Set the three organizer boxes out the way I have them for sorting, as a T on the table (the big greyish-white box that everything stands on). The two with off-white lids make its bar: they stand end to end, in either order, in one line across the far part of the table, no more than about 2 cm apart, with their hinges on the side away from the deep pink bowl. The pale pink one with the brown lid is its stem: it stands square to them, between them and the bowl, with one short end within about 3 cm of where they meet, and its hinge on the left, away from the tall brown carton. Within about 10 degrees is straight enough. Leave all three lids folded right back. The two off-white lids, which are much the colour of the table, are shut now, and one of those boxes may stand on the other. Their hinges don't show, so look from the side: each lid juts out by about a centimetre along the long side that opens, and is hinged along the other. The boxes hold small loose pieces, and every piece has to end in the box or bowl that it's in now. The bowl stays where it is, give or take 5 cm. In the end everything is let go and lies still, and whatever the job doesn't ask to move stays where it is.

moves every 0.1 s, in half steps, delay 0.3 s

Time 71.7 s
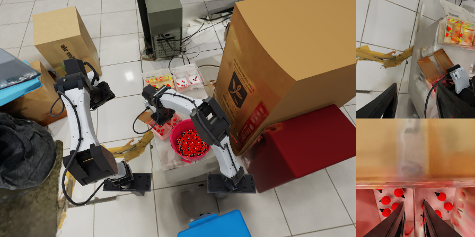C561 R477723367494600506570500571026 L424672369509590543588472539051

R502498500500498500474
R500498500500500500490
hold
hold
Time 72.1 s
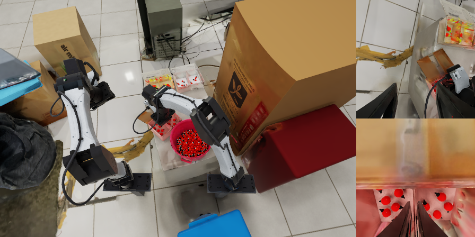C561 R477723367494600506570500571006 L424672369509590543588472539051

hold
R500478500
R500458500
R500458500
R497462503
R497472503
R497476503
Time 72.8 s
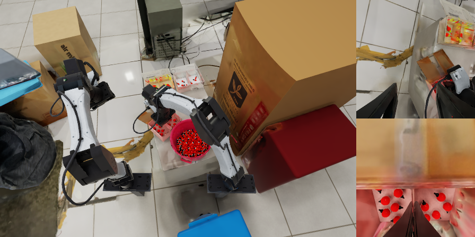C561 R477722367495600505570500571002 L424672369509590543588472539051

R495478505505498505498
R493480506505498505498
R495484503505500505498
R495484503
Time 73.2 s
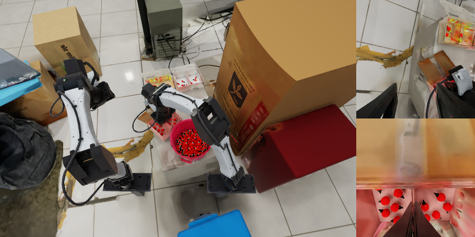C561 R477720367496600504570500571002 L424672369509590543588472539051

R497488503
R497494503
hold
R498506500
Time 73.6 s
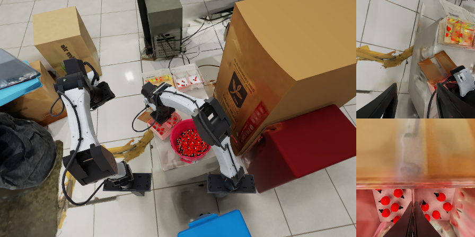C561 R477718367495600506570500571002 L424672369509590543588472539051

R500506500
R502506500
R504506499
R504506499
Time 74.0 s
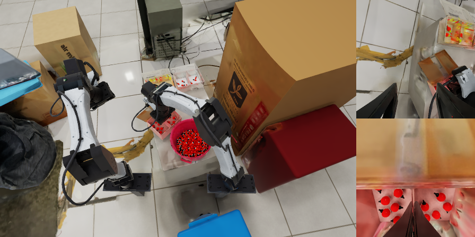C561 R476717367493600507570500571002 L424672369509590543588472539051

R504506499
R504506499
R504504499
R504504499
R502504500
hold
R502504500
hold
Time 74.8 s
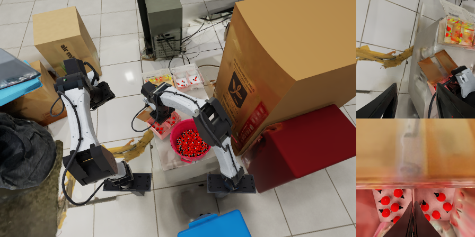C561 R476717367493600507570500571002 L424672369509590543588472539051

hold
R500496508498482499498
R496488516498466499498
R494488526500452498498
R492494533500444500498
R501504537498440499498
R508510539495438497498
R515510542495438497498
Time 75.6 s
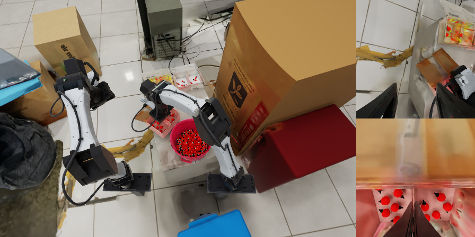C561 R475715369492599507559499581002 L424672369509590543588472539051

R522508544496436499498
R536506544496436499498
R544506544496434499498
R554506548496434499498
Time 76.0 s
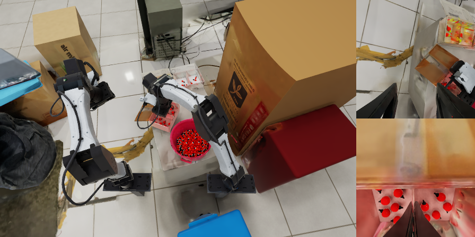C561 R476715376492600505535498594002 L424672369509590543588472539051

R558508549495434497498
R541508533494450500498
R535514530494456500498
R527518526492460500498
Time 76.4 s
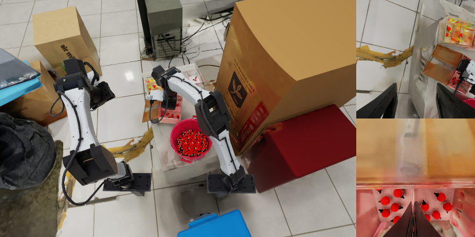C561 R484715384492600504507497600002 L424672369509590543588472539051

R526520528492464502498
R523520525492468502498
R523518519492476502498
R514520513492482502498
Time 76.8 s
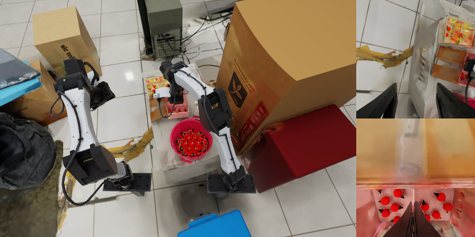C561 R491715391492600503487496599002 L424672369509590543588472539051

R505524505492486502498
R502526500492490502498
R500528502492492502498
R503530503492494502498
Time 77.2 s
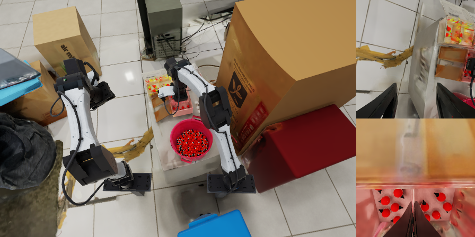C561 R494717395493600502477497597002 L424672369509590543588472539051

R503534503492494502498
R503530503493496504498
R500524502495498503498
R501520498493498504498
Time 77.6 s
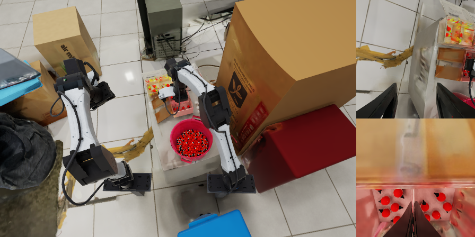C561 R495719395493600501473497596002 L424672369509590543588472539051

R501520496492498502498
R501518496492498502498
R503520495492500502498
R503518495492500502498
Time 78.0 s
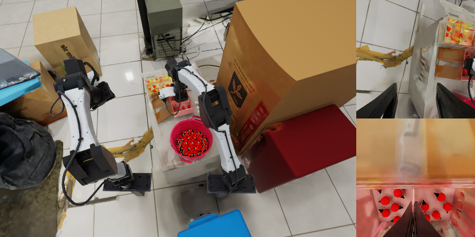C561 R495720396492600501472497596002 L424672369509590543588472539051

R501512496
R499506496
R499502496
hold
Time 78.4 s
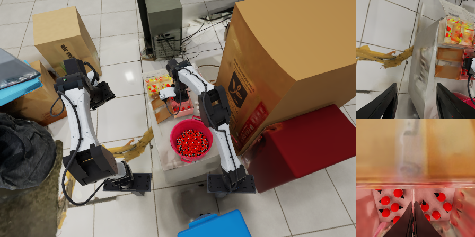C561 R495722396491600499472499596002 L424672369509590543588472539051

hold
hold
hold
R500498498500500498520
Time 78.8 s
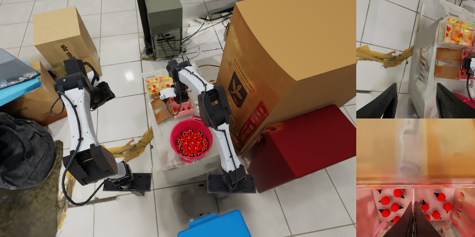C561 R495723395491600498472500596002 L424672369509590543588472539051

R500498498500500498520
R500498500500500498515
hold
R499498504
hold
R502484501
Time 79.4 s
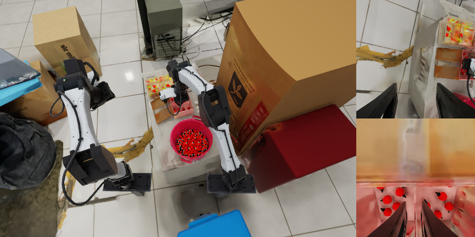C561 R495722395491600497472500596021 L424672369509590543588472539051

R504464501
R504440501
R508426498
R538422472510500499508
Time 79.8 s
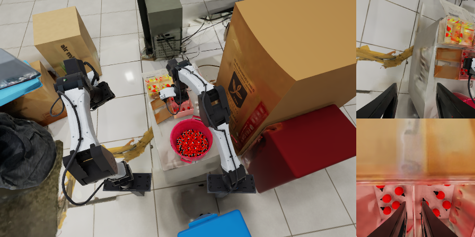C561 R495721396491600497472500596021 L424672369509590543588472539051

R570422445518500499508
R598416425527502501518
R597384450548502510514
R580388473555502513521
